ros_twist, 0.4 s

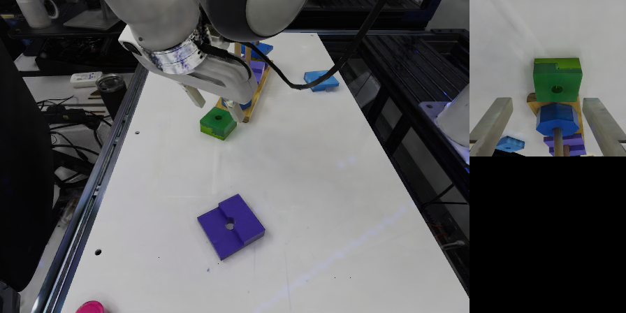R 574 11 71, -26 -39 -89, 84 -54 -1, 77. Camera 562 445 395, -4 -68 -73, -100 3 2

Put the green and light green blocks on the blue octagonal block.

twist: {linear: {x: 0.006, y: -0.001, z: -0.008}, angular: {x: 0.00, y: 0.00, z: 0.01}}
gripper: {position: 0.077}
